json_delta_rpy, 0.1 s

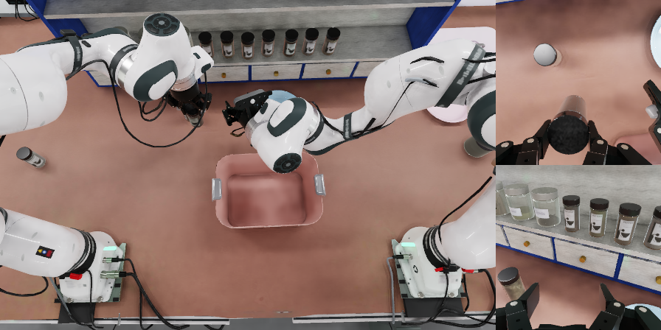R 451 56 189, 80 36 -47, 40 -92 -1, 72. L 398 193 217, 3 0 -100, -11 -99 0, 45. Camera -88 27 1045, 35 0 -94, -1 -100 -1

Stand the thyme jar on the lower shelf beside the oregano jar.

{"right": {"position": {"x": -5.1, "y": 10.8, "z": 0.2}, "rotation": {"roll": 0.0, "pitch": -0.2, "yaw": 0.4}}, "left": {"position": {"x": 8.3, "y": -3.0, "z": 1.0}, "rotation": {"roll": 0.1, "pitch": 0.0, "yaw": 3.9}, "grip": 0.05}}
